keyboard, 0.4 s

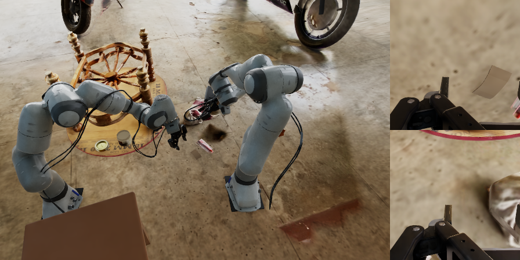R 26 1028 1020, -70 71 9, 15 2 99, 68. L -76 1084 829, 26 96 -11, 52 -4 86, 72. Camera 1175, 0 75 66, 100 0 0

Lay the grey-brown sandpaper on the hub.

R> d10 f19 w28 i1 q8 j2 x1 L> d33 f5 i1 e11 j2 x5
